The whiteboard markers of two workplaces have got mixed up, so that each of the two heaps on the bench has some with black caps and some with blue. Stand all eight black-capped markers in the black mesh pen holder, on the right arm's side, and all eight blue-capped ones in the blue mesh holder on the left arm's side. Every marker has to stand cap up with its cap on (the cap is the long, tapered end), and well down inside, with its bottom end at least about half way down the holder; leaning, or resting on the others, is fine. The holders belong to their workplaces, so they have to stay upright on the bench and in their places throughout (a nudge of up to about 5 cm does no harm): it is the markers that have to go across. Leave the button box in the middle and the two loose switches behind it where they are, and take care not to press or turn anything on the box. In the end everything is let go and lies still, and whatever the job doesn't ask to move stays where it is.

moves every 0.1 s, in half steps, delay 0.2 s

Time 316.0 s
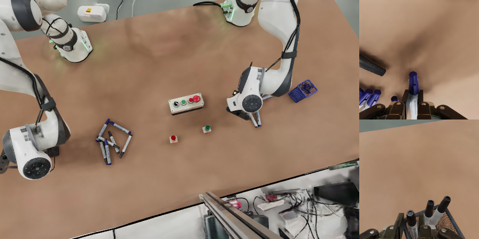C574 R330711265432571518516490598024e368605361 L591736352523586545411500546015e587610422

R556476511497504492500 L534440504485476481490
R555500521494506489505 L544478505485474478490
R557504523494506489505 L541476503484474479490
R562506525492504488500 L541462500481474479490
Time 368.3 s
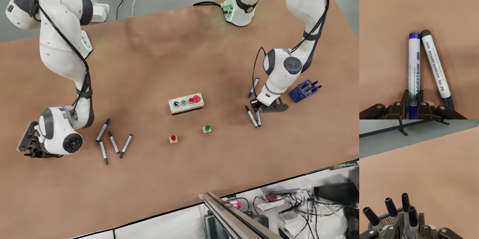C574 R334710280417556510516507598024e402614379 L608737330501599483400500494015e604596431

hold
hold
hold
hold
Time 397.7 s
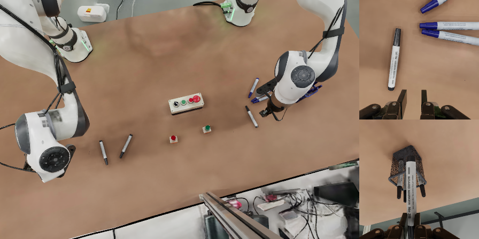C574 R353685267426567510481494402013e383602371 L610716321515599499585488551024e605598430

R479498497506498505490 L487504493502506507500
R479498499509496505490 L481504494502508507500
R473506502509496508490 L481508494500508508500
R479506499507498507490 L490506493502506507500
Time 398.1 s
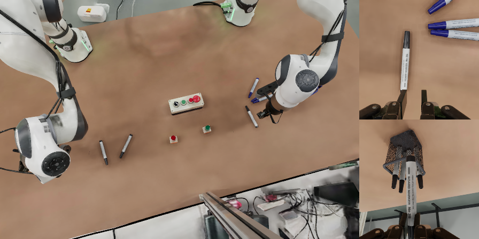C574 R346685267422561512484500401013e383605369 L606718318507600499589494544024e607601428

R484500499506498505490 L490502493500506506500e520508496
R484498499506498505490 L488502495500506506500e518510495
R484500499504498504490 L490506496500506506500
R483502501504498504490 L493506496502506504500
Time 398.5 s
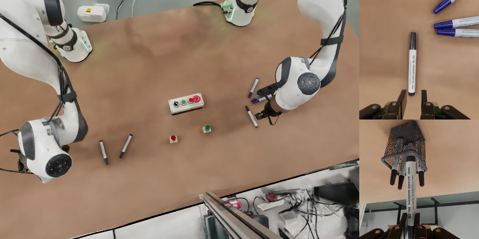C574 R342686267419557514486504401013e383607368 L603719317503600499592498540024e609603427

R484500499504498504490 L486502495
R491500497 L493500499
Le507500501
R499496499 Le509500503
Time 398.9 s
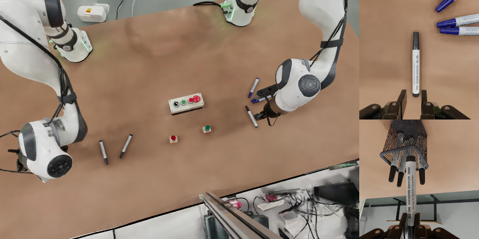C574 R340687267417554514487506401013e383607367 L602720316501600500593500538024e611604426

R499496499
R497496500
hold
hold
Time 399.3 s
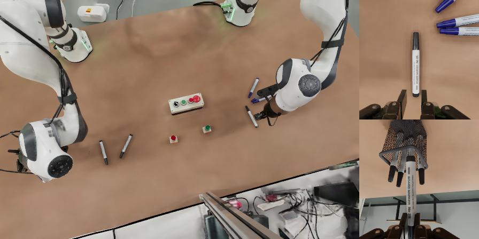C574 R340687267417554514487506401013e384608367 L602720316501600500593500537024e612604426

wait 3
R497502500502500513490 L500508500
R494504500504500525490 L500514500
R496510499505500532490 L500520500
R497510497505500530490 L501518499
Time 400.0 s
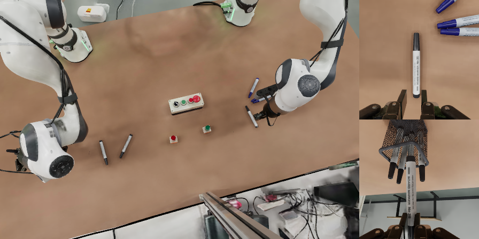C574 R339686267414549515487507401013e385609366 L602721316500600500593499537024e612604426

R493500499504502528490 L501518499
R493502499504502528490 L501518499e517510497
R496506499504502531490 L501520499e517512497
R497508497504500531490 L501518499
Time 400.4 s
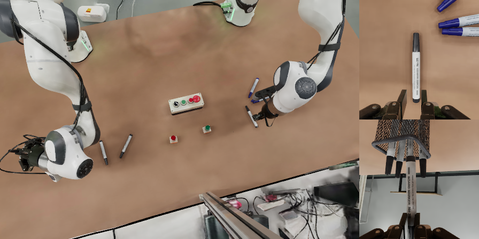C574 R337687268406528517485508401013e390621363 L602724317500600500593499537024e612606424

R498528496502500515490 L500524497
R500550497 L497530497
R499558499 L500530497
R499554499 L503522497
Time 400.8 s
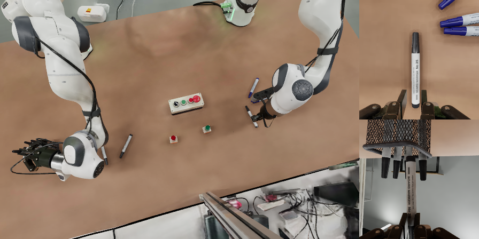C574 R337691268402512517484508402013e394632360 L602729317500600500593500537024e614608423

R500548497 L501512499
R501538499 L501512499e511508497
R500522497 L500510497e513508498
R500520497 L501510496
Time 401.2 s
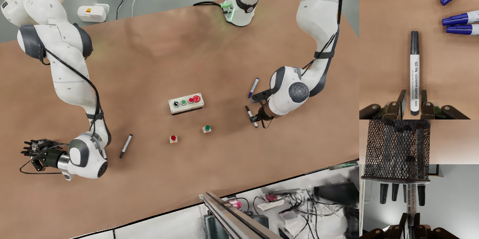C574 R337701268402512517484508402013e393637359 L602733317500600500593500537024e615611422

R501520499 L503508497
R500524500 L499510499
R500522500 L499512499
R500518497 L500510497
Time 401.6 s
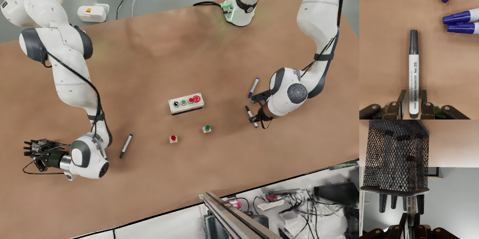C574 R337705268402513517484508402013e393640358 L602735317500600500593500538024e616612421

R500518497 L500510497
R500516500500500500514 L500508497497500500476
R500514500500500500511 L500506497497500500476
R500510500499500499511 L501502499500500500478
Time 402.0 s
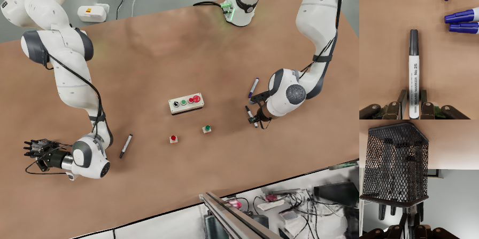C574 R337708267402513517484508402013e393642357 L602737317500600500593500537023e617613421

R500506497 L501500501500500500486
R500504500 L500500500500500500486
L500502500500502500486
R500504500
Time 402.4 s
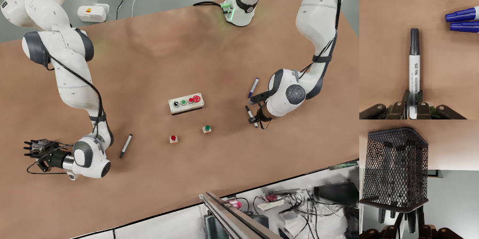C574 R337709267402513517484508402024e393642357 L602738316500600500593500538013e617614421

R500506500
R500504500
hold
hold
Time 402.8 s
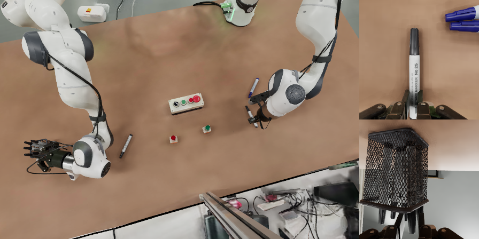C574 R337709267402513517484508402024e393642357 L602738316500600500593500537013e617613421

hold
R525486496 L500474500
R552472494 L500448500
R564466496 L500434500
R559472513501502501515 L488438508
R549478527501502501515 L476450511
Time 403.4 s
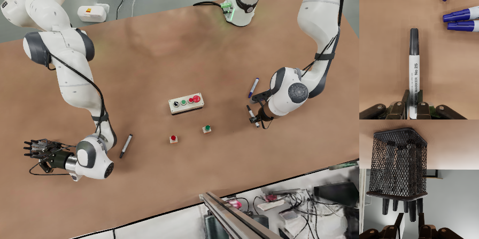C574 R343705267402514517484507401024e394643358 L602732316500600500593500537013e616611422

R552476529501500501513 L475450512
R558476535 L468450514
R555480538 L457460517
R551484536 L454468517
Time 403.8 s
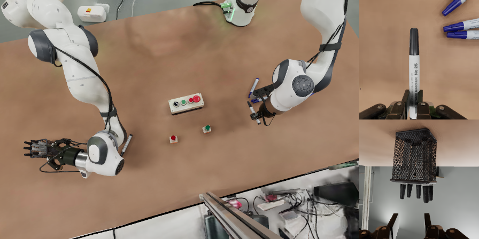C574 R355701271402513517484508402039e397642361 L598721317500600500593500536013e615605426

R554484536493506496500 L450468519
R555486538487510491500 L444466522
R542490528490508490500 L450474519500498500490
R538490527483510489500 L453478519499486501490
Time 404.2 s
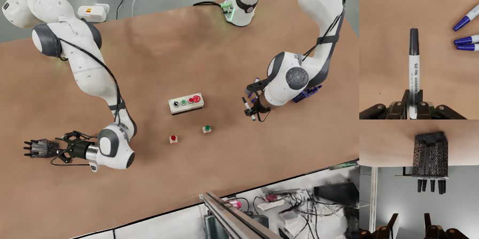C574 R367698278403515518482505402039e401639365 L588715320500600500593500536014e612600429

R541496532477516487500 L448480520499474501490
R531494523485512489500 L460484517499484501490
R532490521485514489500 L457484514497482500490
R536498528478518488500 L461486513497472503490
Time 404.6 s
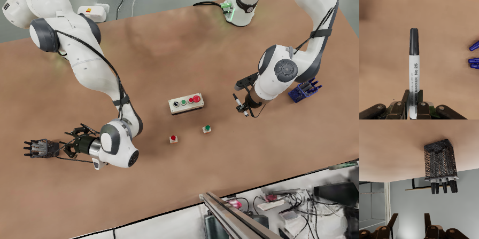C574 R375696284407527524474494404039e401635366 L577711324499600499589501546014e608597431

R552492535475522483500 L440484521497470503490e484484515
R554486536475522483500 L434482524499468501490
R549494538475524485500 L444484519499468501490
R547496535477526487500 L446488520499470501490
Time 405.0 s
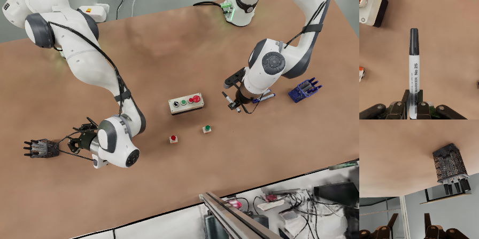C574 R384695290414540530460482410039e401631367 L566708327498600498578503563014e604594434

R549494538480526487500e489464506 L440488521497468503490
R551492536480526487500 L441486522497468503490
R548494536480528487500 L443488520497468503490
R548496536480528487500 L441490519499468504490
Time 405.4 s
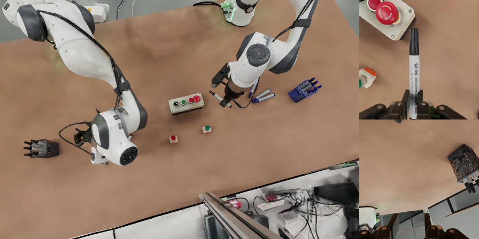C574 R395694297425554537442472423039e400624369 L554706331497600497561504579014e600592436

R548498536480528487500 L441492519499470504490
R549496538481530488500 L441492519499470504490
R548496536484530488500 L443490520497468503490
R548496534484530488500 L441490519499468504490
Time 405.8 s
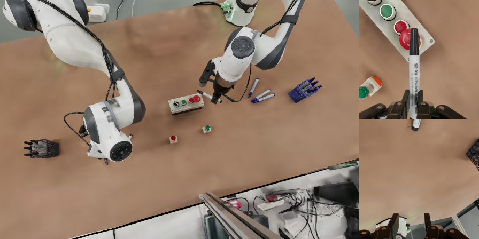C574 R406693304439567542425468442039e398616373 L541705335495600495541506591014e595590437

R549498535484532488500 L441492519499468504490
R549496538487532488500 L443494518500468503490
R547496538488532489500 L441494519500470503490
R548498536488534489500 L440492518499470504490
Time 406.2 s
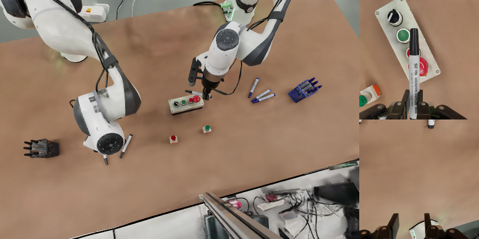C574 R417692311456577546411470465039e395607378 L529704339494600494518507598014e590590439

R549496538490534488500 L443494518499468504490
R548496536490534488500 L441496516499468504490
R545498537491534489500 L438496519500468506490
R548498539494534489500 L438496516500470506490
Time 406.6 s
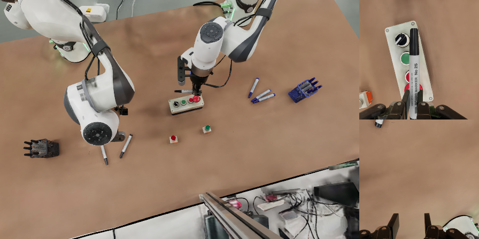C574 R428691318475584548403476491039e392599384 L516703343493599492495508600014e585590440

R549498538494534489500e466460528 L441496516500470506490
R549498535494534489500e464462527 L440496515500468506490
R548498536497534489500 L438496516500468506490
R547498538498534487500 L440498515500470506490
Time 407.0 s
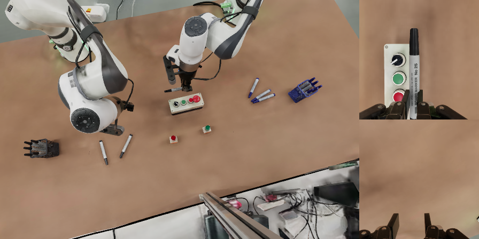C574 R439690325494588548403484518039e387591390 L503702347491599491472506596014e580591440

R548500536500536489500 L438498516500470506490
R548498539501536487500 L440498515502468504490
R544498535502532489500 L444498513502470504490
R536500528501526490500 L454498512502476504490
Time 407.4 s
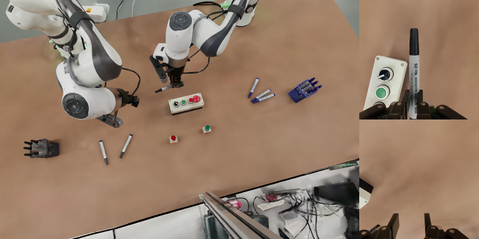C574 R450689332514588546410492543039e381585396 L491703351490599489450504587014e575593440

R528500523501520493500 L465498508500482503490
R515500514501510496500 L480496504499490501490
R512500511501508496500 L482496502499492501490
R515500511501510496500 L483498503500490503490
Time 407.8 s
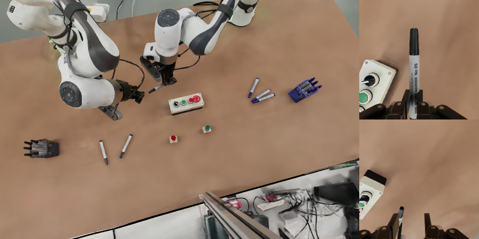C574 R457689337528586543419497558039e376582400 L482703353489599488437502578014e570595440

R516500515501510496500 L479498502500490503490
R513500515501508496500 L482498502500492503490
R510500510501508496500 L485496502500492503490
R507502510503508497500 L486496503500492503490
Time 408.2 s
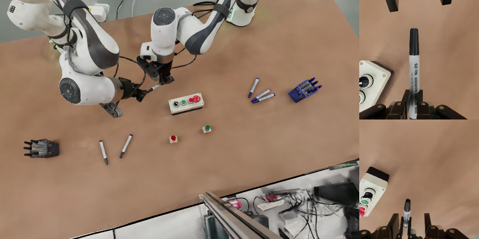C574 R460689339533585542423498564039e375581401 L478703354489599488432501574014e568596440

R512500511501508499500 L483498503499492501490
R510500510500506497500 L485498502500494500490
R504500507 L493496499
R499500504 L500496497
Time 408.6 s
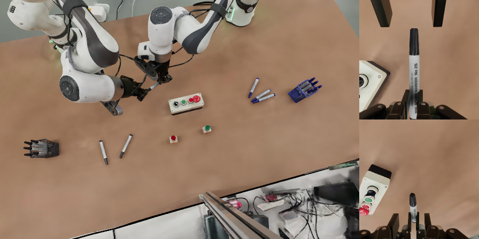C574 R462689340537584541427499568039e374580402 L476703355488599488429500570014e567596440

L501496499
hold
L499496501
L500496500
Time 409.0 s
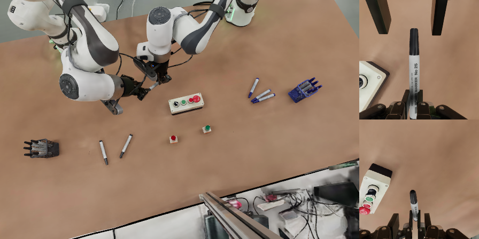C574 R463689341538583540427500569039e373580402 L475703354489599488428501570014e566597440

hold
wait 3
R509516508499500501500
R518534516497500503500
R522544518
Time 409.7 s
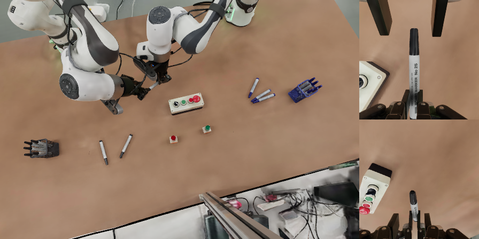C574 R463689341538583541427500568039e374580402 L475703354489599488428501570014e566597440

R517538514
R510524507
R509518505
R509516505
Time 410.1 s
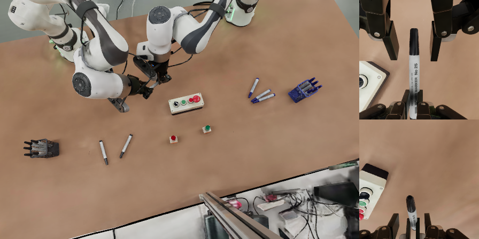C574 R466696345536584540427499568039e377581403 L475703354489599488428501569014e566597440

R507514504
R506512503
R507514501
R509516503
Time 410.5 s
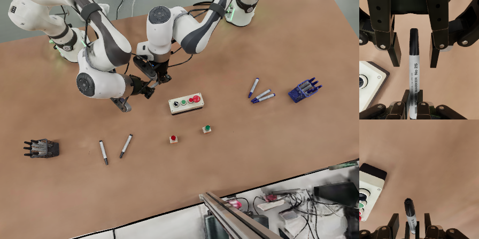C574 R467699346537584540427499568039e378582403 L475703354489599488428501569014e566597440

R507512501
R503506500500502500460
R501504499500502500460
R501504499499500501463
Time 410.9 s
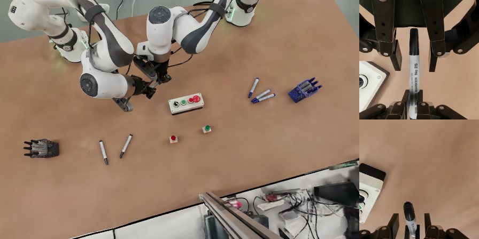C574 R468701347537584540427499568038e380582403 L475703354489599488428501570014e566597440

R501502499499500501473
R501502499499500501483
R500502500500500500486
R500502500500500500486
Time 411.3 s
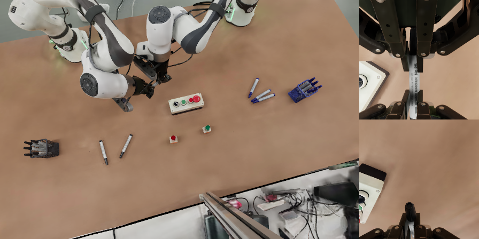C574 R469701347537584539427500569013e380582403 L475703355489599488428500570014e566597440

R500502500500500500486 L499500499500500500516
L499498499500500500516
R477502481500502506490 L510474501500500500516
R453500462500504508490 L519452506503500500509
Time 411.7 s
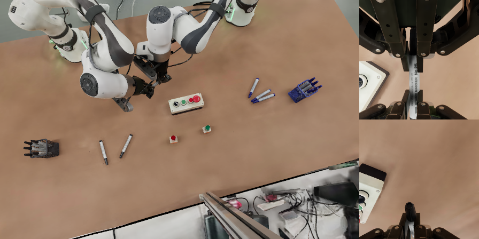C574 R469701347537584539427499569013e380582403 L475703354489599488428500570017e567596441

R443494455502504510490 L524444512
R445490462501508514490 L543474510506498497500
R444490467499510521490 L560506506510496495500
R445490471498510520490 L565514503511496497500
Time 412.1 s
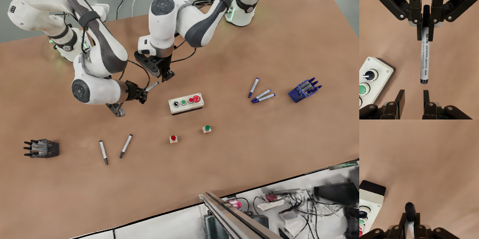C574 R459702340533586539430495571013e379582401 L480694355489599488428500569030e570592443

R442490468499510518490 L562506501510496495500
R441490467501512520490 L562506506510498495500
R445490471501510520490 L558510505510498495500
R445488468499510518490 L562510501510496495500
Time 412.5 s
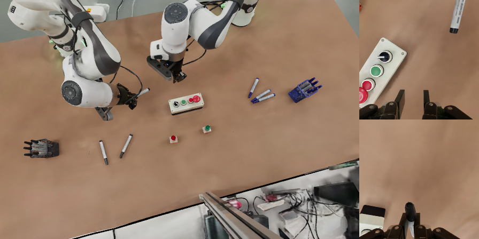C574 R447701333523591535438486577013e376582401 L493696355493600495425498566030e574590444

R441490464498512520490 L564510505511496494500
R441490467496512519490 L558510505510498495500
R442488468496512519490 L562512501510498495500
R441490470497512521490 L564512502510496495500
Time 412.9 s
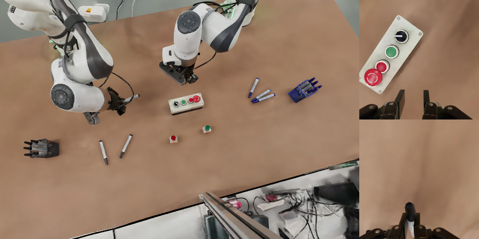C574 R435699326513594533447478582013e375581400 L507699354497600502423497564030e578589444

R444490470496510519490 L560510503510496495500
R445490468496510519490 L561510502508498494500
R441490467495512520490 L562512503508498494500
R444490467494512519490e491500492 L559512501508496494500
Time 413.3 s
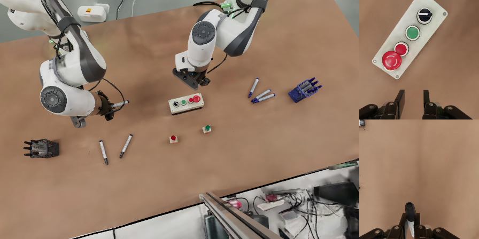C574 R423698319502595530458474587013e374581399 L520701354501600508421496562030e581588443

R445490468495512517490e488498492 L562512501510496495500
R439490468494512519490 L561512502511498494500
R442488468495512517490 L557514501510498495500
R447490469492512517490 L557516498508496494500
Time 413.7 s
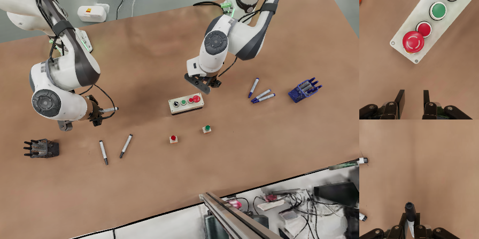C574 R411696312492596526470473591013e373581398 L534704354505599515419495559030e584588442

R441490467492512520490 L561516499508496494500
R442492468492510517490 L559514498508498494500
R444490470492512517490 L561514496508498494500
R441490467491514519490 L562514498510496493500
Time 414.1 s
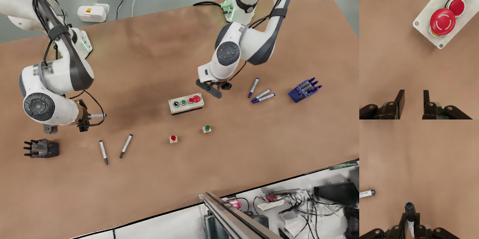C574 R399695306481596522482475595013e373582397 L547707354508597521417495556030e586589440

R442490468491512516490 L558514499510496493500
R444490470491510516490 L559516498508498494500
R439490465489512517490 L561516499510498493500
R444492467489512517490 L559514498510498493500
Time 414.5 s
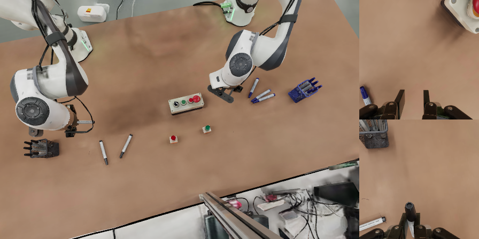C574 R386693299472594518493479598013e375583395 L561711354512595527415496553030e589591437

R445492468489510515490 L559514495508498494500
R441490467488510516490 L561516496508498494500
R441490467488510516490 L561516499508496494500
R442494468488512516490 L561516496510496493500
